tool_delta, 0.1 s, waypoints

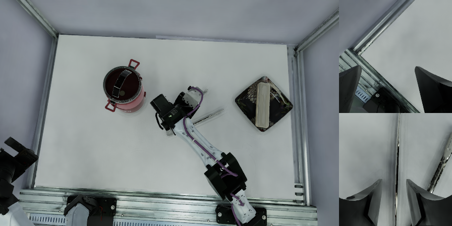R 76 953 225, 49 68 55, 75 -1 -66, 41. L -488 753 3, -42 77 47, 74 -1 67, 89. Camera 1009, 0 98 21, 100 0 0

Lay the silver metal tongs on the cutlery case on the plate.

R486502512499501499499 L500500500501500500501
